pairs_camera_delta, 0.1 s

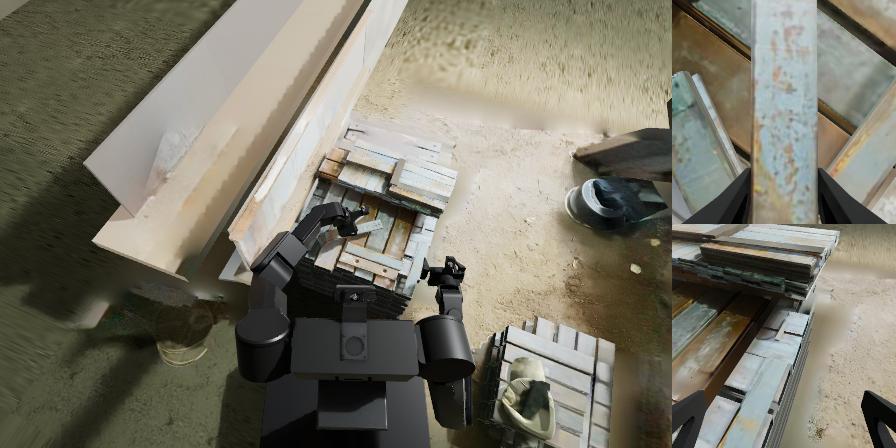R 370 133 1289, 3 -63 78, 100 4 -1, 99. L 65 22 1414, 41 36 84, 27 83 -49, 42. Camera 1288, 1 -50 -86

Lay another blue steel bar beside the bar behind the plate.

R: position x=+0 y=+0 z=+0 | L: position x=+28 y=-9 z=-18 rotation rx=+1.7 ry=+4.4 rz=+4.4 grip=-14
